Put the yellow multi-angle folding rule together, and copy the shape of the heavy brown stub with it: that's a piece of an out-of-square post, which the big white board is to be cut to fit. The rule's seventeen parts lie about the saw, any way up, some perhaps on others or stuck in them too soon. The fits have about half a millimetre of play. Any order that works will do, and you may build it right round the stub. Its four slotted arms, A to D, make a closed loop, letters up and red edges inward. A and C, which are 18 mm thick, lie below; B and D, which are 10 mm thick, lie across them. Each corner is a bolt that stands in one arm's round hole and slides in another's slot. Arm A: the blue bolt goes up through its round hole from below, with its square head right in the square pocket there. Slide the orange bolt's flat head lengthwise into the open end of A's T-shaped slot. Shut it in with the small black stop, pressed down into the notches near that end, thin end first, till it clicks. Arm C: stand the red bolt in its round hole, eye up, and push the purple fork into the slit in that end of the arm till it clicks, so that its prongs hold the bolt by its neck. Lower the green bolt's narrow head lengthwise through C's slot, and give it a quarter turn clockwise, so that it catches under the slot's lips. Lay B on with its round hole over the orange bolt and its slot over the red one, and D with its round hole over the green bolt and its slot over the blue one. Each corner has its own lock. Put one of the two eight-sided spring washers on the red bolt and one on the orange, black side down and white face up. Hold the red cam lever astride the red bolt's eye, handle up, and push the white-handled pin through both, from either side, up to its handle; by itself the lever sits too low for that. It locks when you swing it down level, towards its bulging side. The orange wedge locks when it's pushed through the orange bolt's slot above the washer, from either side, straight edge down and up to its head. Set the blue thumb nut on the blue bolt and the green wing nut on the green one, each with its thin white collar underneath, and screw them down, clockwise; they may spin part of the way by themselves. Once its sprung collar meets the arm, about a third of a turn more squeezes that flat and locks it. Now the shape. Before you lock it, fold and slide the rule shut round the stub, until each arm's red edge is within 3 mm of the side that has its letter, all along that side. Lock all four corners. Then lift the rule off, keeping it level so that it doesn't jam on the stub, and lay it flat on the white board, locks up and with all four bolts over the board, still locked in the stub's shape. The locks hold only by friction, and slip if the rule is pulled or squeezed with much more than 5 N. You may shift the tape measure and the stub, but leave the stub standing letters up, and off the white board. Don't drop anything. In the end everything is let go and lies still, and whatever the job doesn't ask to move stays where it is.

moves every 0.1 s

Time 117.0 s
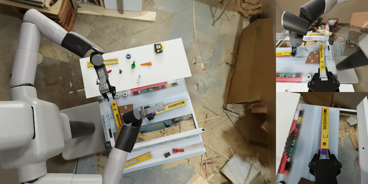C579 R524783271547587514530499405032e464711188 L460759288517571432403499475024e380687370

R500500500500501500469
R500500500500501500469
R499500500500500500480
R499500500500500500480
R500500500500500500480
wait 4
R493500489
R485500477501499500490
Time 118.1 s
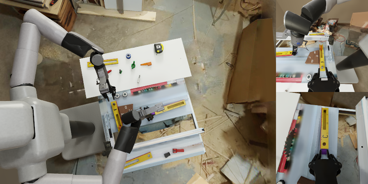C579 R522783268548587514530499405022e463711184 L460759288517571432403499475024e380687370

R481501471501496501490
R481500471500493500490
R479500473500489500490
R478501474500486500490
R481500477500484500490
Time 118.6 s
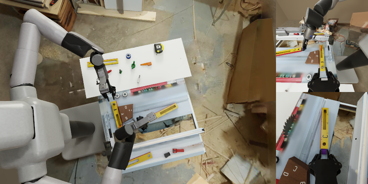C579 R511783256544587524548500412022e459709166 L460759288517571432403499475024e380687370

R482500480500482500490
R485499484500482500490
R487499486499483500490
R489499489499482500490
R490499492500482500490
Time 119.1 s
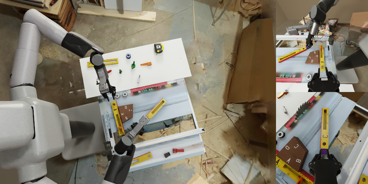C579 R504783250533587537575500433022e455704153 L460759288517571432403499475024e380687370

R492499493500482500490e492496487
R492499493500482500490e494497489
R494499495500483500490
R495499495500483500490
R495499496500483500490
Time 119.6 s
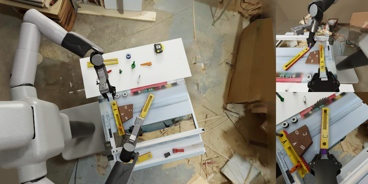C579 R499783249518586547593501462022e453701150 L460759288517571432403499475024e380687370

R496499496500482500490
R496499497500482500490
R497499498500483499490
R496499499500482499490
R496499500500482500490
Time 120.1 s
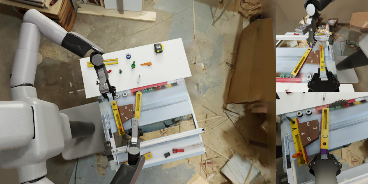C579 R496783248504586551600501492022e454696150 L460759288517571432403499475024e380687370

R499499500500490500490e503501504
R502499500e500504501
hold
hold
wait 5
L517484502503505500493
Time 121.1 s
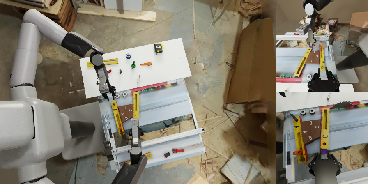C579 R496783248499586551600501501022e455697151 L460759288516571432403498476023e383686369

L535468505506509501493
L558477507507509498495
L565499508506508498500
L562520507506508500500
L559529505506507501500e562517467
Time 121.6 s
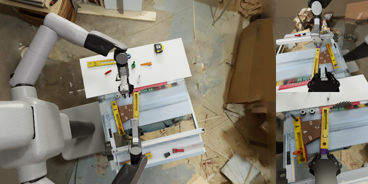C579 R496783248499586551600500501022e455697151 L487756291505579438400501492018e408683360

L547543501506508501500e554526464
L537552495505508501500
L518543494503505501500
L506528494
L501513499
